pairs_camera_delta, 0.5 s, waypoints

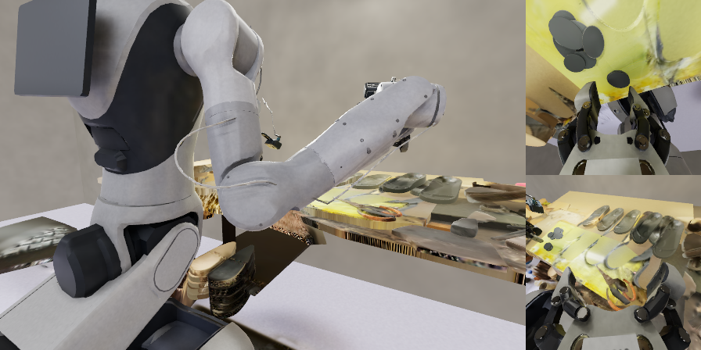R 293 -86 714, 17 13 98, 98 7 -18, 126. L -27 -7 1026, 14 95 28, 47 18 -86, 49. Camera 235, -1 -98 -17

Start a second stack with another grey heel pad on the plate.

L: position x=-8 y=-18 z=+62 rotation rx=+8.3 ry=+33.3 rz=+6.3 grip=-1
